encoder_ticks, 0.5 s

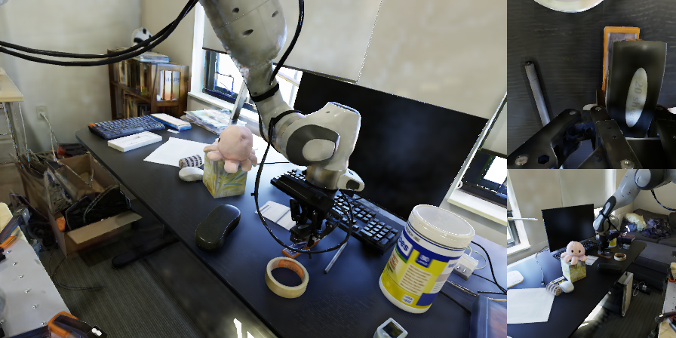R joints -12 47 -10 -97 13 143 -21, 618 -244 30, -1 0 -100, 11 99 0, 33. Camera 56 -452 466, 73 54 -42, 64 -75 16
1911,2582,1934,942,2193,3675,1803,33

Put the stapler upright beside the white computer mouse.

1951,2423,1915,817,2166,3643,1820,0
